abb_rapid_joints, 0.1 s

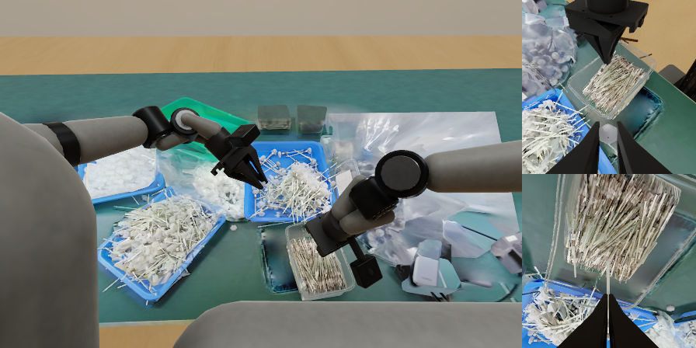R joints -68 51 -93 -120 -74 -32 -45, 350 -72 122, 23 9 -97, -47 88 -3, 1. L joints -54 48 -64 -85 30 -30 -78, 430 63 220, -42 -71 -57, -80 58 -14, 13. Torso joints 640. Base. Camera 64 61 621, 70 0 -72, 0 -100 0
T_ROB_R: MoveAbsJ [-67.9,51.1,-92.6,-120.5,-74.4,-32.4,-44.6], vmax, fine, tool0;
T_ROB_R: g_MoveTo 0.8;
T_ROB_L: MoveAbsJ [-53.7,48.3,-64.3,-84.6,30.0,-30.1,-78.1], vmax, fine, tool0;
T_ROB_L: g_MoveTo 13.4;
Set_torso [640.0];
Set_base [0.0,0.0,0.0];

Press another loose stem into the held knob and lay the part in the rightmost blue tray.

T_ROB_R: MoveAbsJ [-68.6,51.8,-93.4,-122.7,-83.3,-32.4,-39.9], vmax, fine, tool0;
T_ROB_R: g_MoveTo 0.0;
T_ROB_L: g_MoveTo 7.8;
